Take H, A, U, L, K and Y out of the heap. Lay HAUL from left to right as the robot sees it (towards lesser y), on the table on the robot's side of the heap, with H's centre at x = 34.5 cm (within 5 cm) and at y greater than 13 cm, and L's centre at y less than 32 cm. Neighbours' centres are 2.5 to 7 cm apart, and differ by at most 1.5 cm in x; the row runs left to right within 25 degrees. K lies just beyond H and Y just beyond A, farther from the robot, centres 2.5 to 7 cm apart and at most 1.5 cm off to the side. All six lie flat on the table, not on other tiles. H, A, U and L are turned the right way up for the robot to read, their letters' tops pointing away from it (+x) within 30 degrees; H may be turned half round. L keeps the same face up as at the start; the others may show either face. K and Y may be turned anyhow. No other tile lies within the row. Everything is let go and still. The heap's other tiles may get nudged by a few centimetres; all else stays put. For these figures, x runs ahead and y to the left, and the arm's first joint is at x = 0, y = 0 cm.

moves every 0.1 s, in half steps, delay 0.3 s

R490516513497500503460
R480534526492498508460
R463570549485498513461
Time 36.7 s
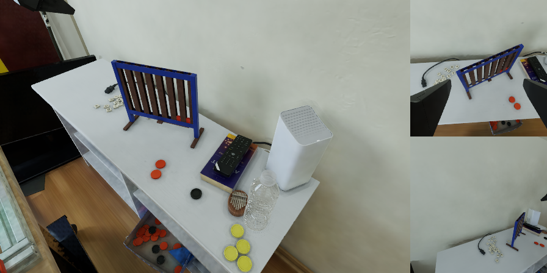C544 R428534380552566554571503429086

R455596563479498517482
R446614572477496518500
R445618574478496519500
R444620576478496519500
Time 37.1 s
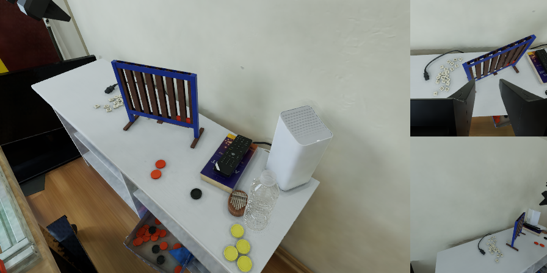C544 R422543386546573550571502430030

R443620573478498521500
R443620573478496519500
R444620576478496519500
R445620574477496518500
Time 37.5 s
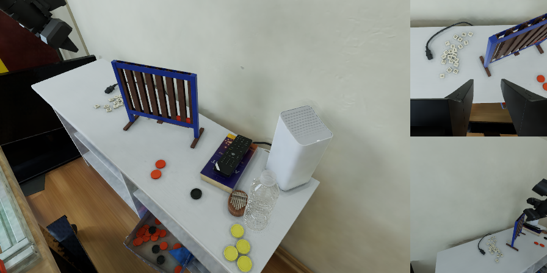C544 R411567401534586538573501432032

R445620574479496517500
R445622574479496517500
R446624572479496517500
R451612566483496514500
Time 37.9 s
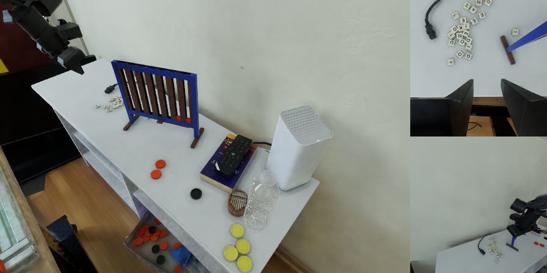C544 R400592415522595524574499433032

R455604557484496512500
R468578543490498509500
R478560530496500505500
R492530514
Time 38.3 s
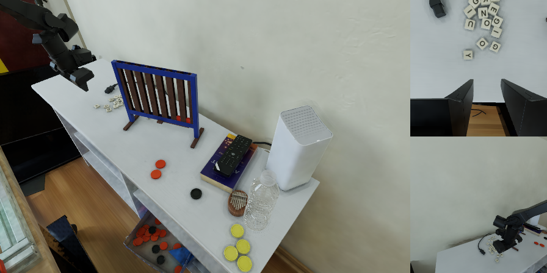C544 R390616428511599511576498435032

R498510505
hold
hold
hold
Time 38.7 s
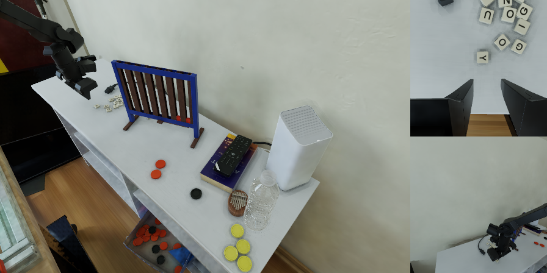C544 R386626433508599507576498435032

hold
R505512509
R511526516
R517546521
R518558523
R513554519
R509546515
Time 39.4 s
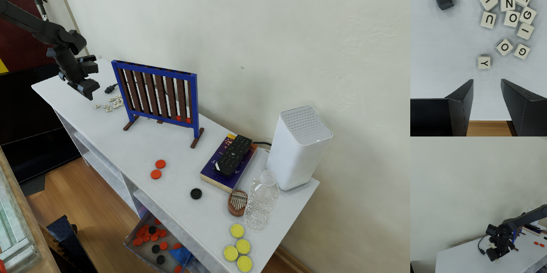C544 R387630435508599508576498435032

R506530507
R502520501
R500506500
hold
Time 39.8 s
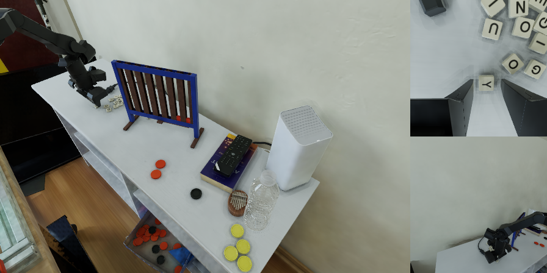C544 R390640438509599507576498435032

hold
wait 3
R500502500497500501477
R500502500497500501477
R500502500500500500490
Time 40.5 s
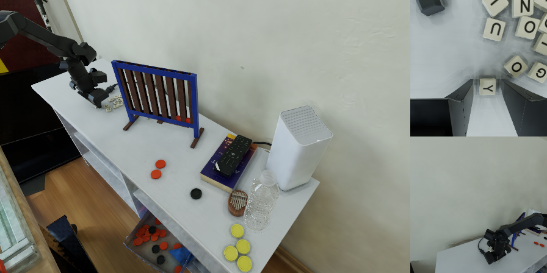C544 R390641439509599508576498435032

R503500499501500498495
R502490501500500500495
R502482501500500500495
R502474501500500500505
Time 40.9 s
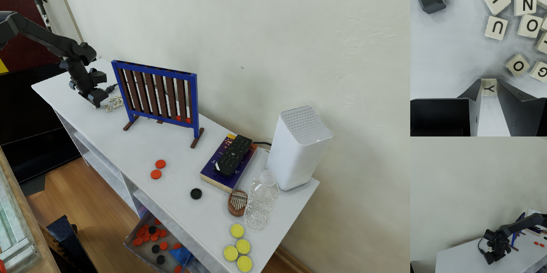C544 R389641439508599507576499435015

R500466504
R499478502
R499490502
hold
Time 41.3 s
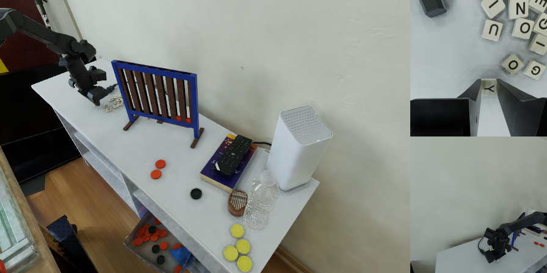C544 R390637438508599507576498435015

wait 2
R493498482
R487496459
R485516454
R488532462
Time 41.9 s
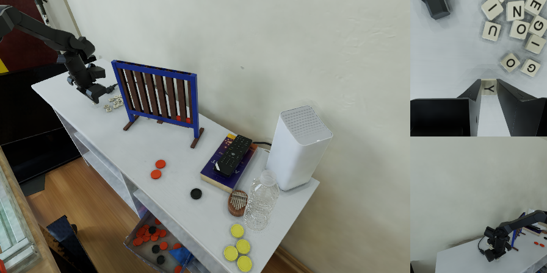C544 R390635437508599507576498435015

R494530480
R497520492
R499508502
hold
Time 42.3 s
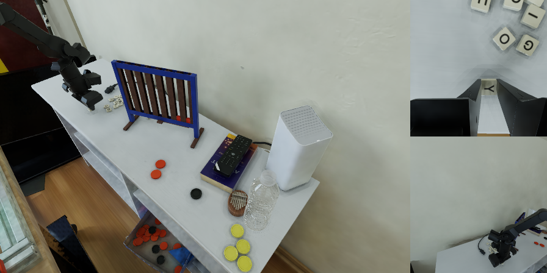C544 R387639430508599507577498436015

hold
hold
hold
R500500500500500500520
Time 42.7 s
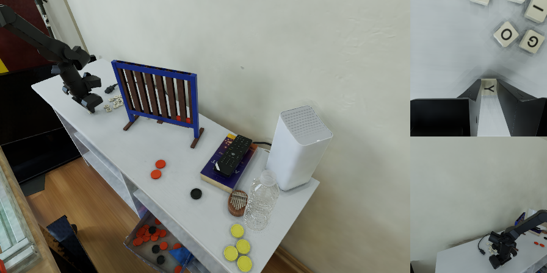C544 R387640430508599507577499436015

R500496500500500500520
R499476502500500500513
R498454505
R523446543519490496500
R545450577538482493500
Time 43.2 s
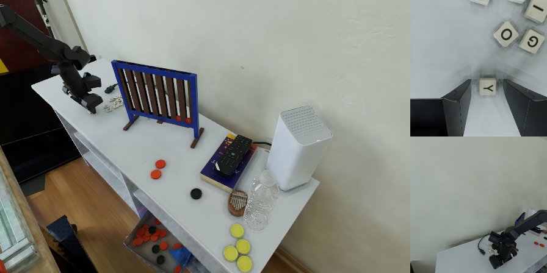C544 R387639430508599507577498436036

R575466588548476486500
R593482581548476482500
R613496561544478476500
R624502546541480472500
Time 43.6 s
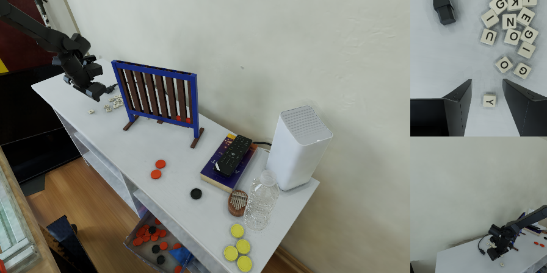C544 R393631440510596524581506442036

R615508527533482471500
R605512516528486471500
R574516506518490479500
R553520499512494488500
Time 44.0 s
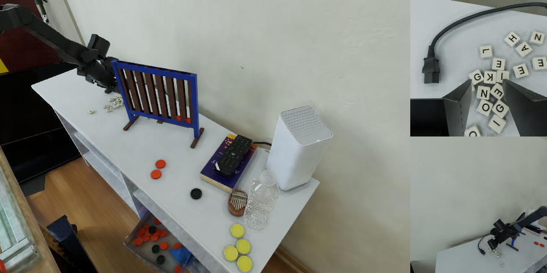C544 R415631452519582553590507457036

R524512500504498495500
R509506500
hold
hold
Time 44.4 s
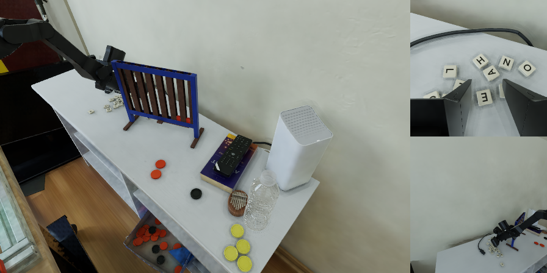C544 R429634453525573564593501463036

hold
hold
R505504509492504503500
R512508516484510506500
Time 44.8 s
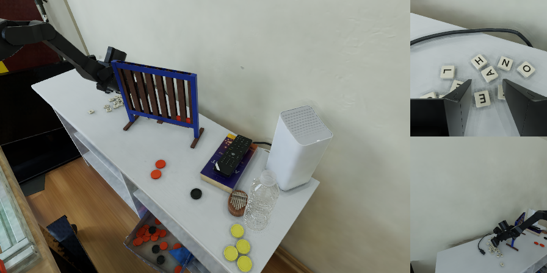C544 R429634453525572564593500464036

R518514523486510507500
R517524525489506504500
R510522517
R507518505
R502508501
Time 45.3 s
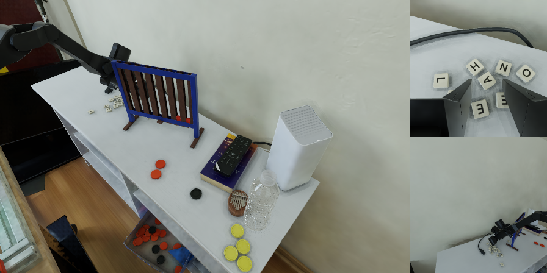C544 R432638457525579556591500459036

hold
hold
hold
hold
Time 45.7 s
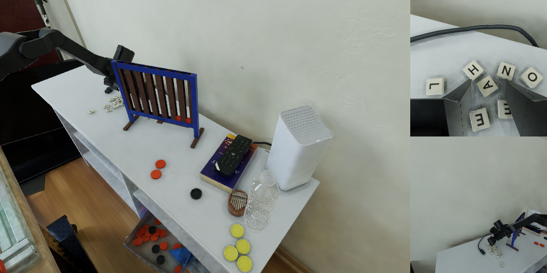C544 R433640458525579555591500458036

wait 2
R497502501502500501480
R498504499500500500480
R501502498500500500493
R501502498500500500495
R501494498499500502495
R498484499499500502495
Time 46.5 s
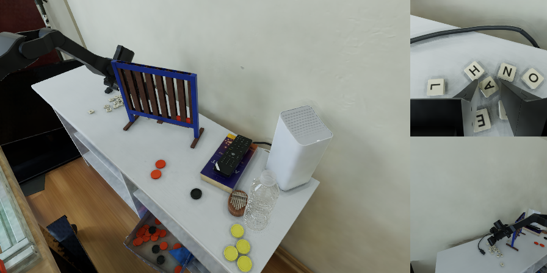C544 R433640458525579556591500458021

R500476500500500500505
R502466501
R500478500
R500492500
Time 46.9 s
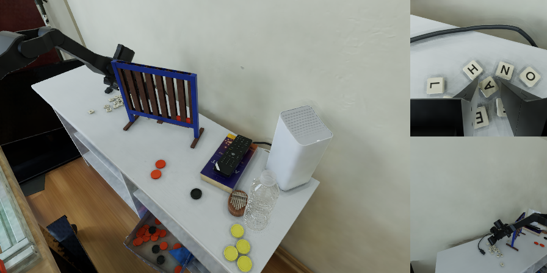C544 R433637457525579555591500458021

hold
hold
R490494498498510510500
R480486496498518519500
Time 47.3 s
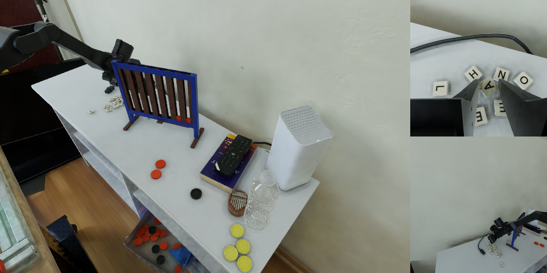C544 R433634458525579556591500458021

R457482489495540535500
R439486484493556550500
R427490477489570554500
R427490472487576553500
R428494466483580547500
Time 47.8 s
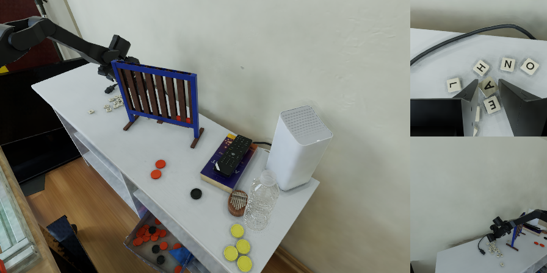C544 R427632456522585548580513441021

R427496463481582542500
R429498458480584535500
R430498456477586531500
R433498453477588523500
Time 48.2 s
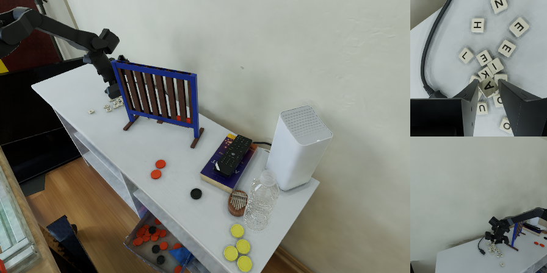C544 R413631450512595529530524408021

R435500449475588517500
R437506446472588509500
R437506444472590505500
R443510442471590496500
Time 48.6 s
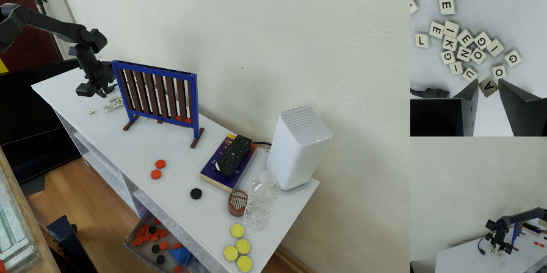C544 R397630439506600504461506408021

R443514442471588491500
R453516448474578484500
R460522452477568483500
R476530470484544486500
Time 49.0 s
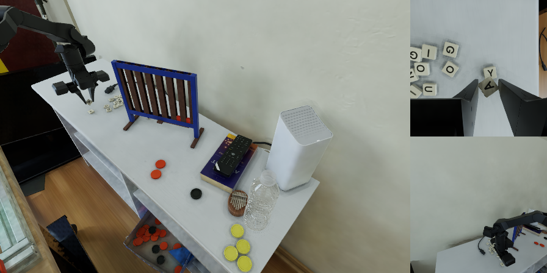C544 R387631430505599483419494442021

R488538484492524494500
R496532494496506498500
R498520499
R499508502
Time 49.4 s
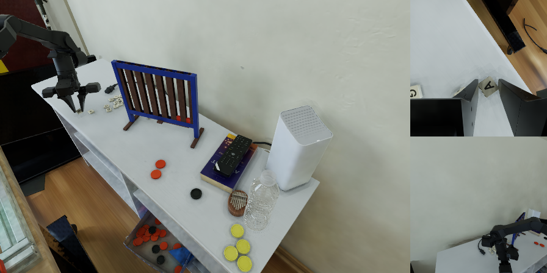C544 R379636422505594468402498479021

hold
hold
hold
R500500500500500500515
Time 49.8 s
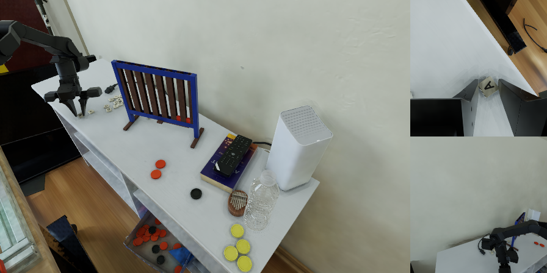C544 R379639421505594467402499480021

R500498500500500500515
R502480501502500501509
R503458503502498501500
R518454523510470507500
R533458543520442513500
